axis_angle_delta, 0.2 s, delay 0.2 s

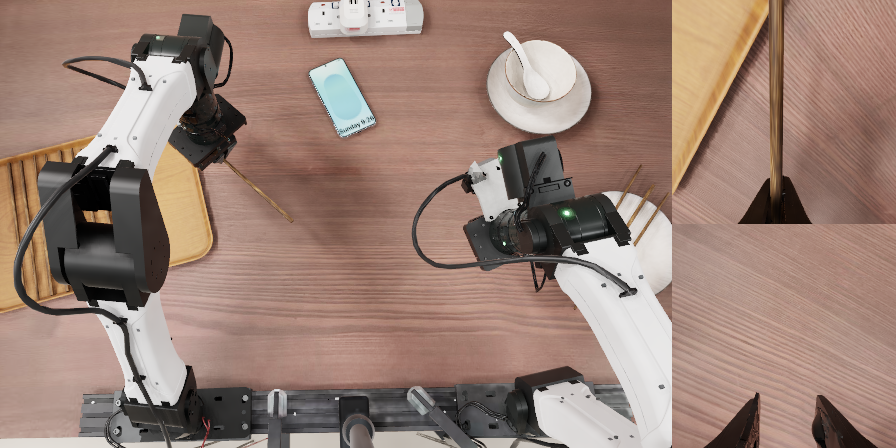R 239 -187 118, 25 11 -96, 39 -92 0, 23. L 386 207 71, -6 -1 -100, 72 -69 -4, 4. Camera 16 18 889, 30 1 -95, -1 -100 -1

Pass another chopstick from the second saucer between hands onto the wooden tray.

right position: -3.1 -5.9 -1.1; rotation: -0.01 0.12 -0.99 22.7; gripper: 1.9
left position: -0.8 6.0 0.2; rotation: -0.02 -0.11 -0.99 14.4; gripper: 0.0
